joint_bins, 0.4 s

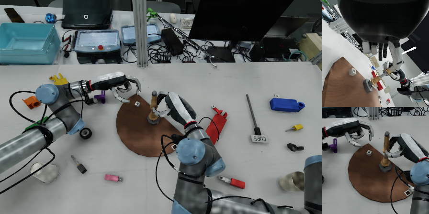R joints 24 -51 95 -217 -40 -53, 594 -62 161, 22 94 -25, 97 -22 2, 24, tips -29 115 188, -30 154 189, -52 159 185, -19 106 114, -62 116 85. L joints -48 -139 -43 -50 108 41, 652 40 162, -72 -65 24, -69 71 -15, 62, tips -66 -92 182, -64 -172 185, -84 -159 173, -37 -102 119, -79 -117 77. Camera 186 -29 844, 50 -7 -86, -6 -100 5

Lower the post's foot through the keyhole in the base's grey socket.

128 128 127 130 128 128 0 128 128 128 128 128 128 128 128 128 128 128 128 128 128 128 128 128 128 128 128 128 145 128 128 128 128 128 128 128 128 128 128 128 128 128 128 128
